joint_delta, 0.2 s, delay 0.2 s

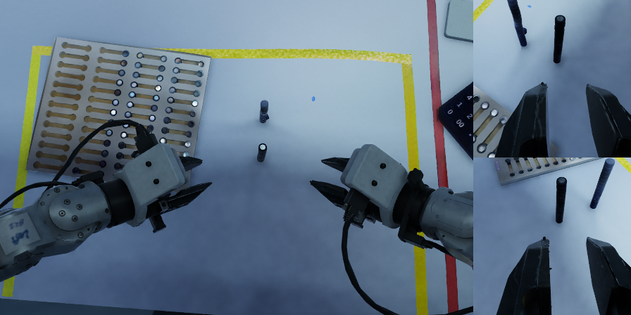R joints -17 -67 27 -25 48 21 27, 248 -91 105, 37 74 -56, 89 -45 -1, 25. L joints -74 86 -100 -30 -67 0 -3, 244 64 103, 38 -73 -57, -89 -46 1, 25. Camera 155 -1 689, 19 3 -98, 3 -100 -3

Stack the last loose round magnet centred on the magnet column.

done
